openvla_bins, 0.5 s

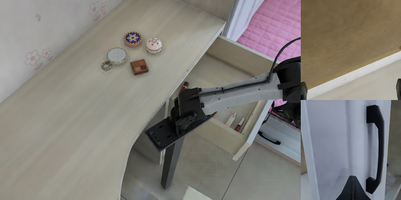R 462 35 911, -43 -8 90, 60 72 35, 0. L -529 -14 481, -48 -31 82, 83 -46 30, 98. Camera 946, 0 -53 -85

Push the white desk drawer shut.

71 96 148 128 130 129 0 128 128 128 128 128 128 255
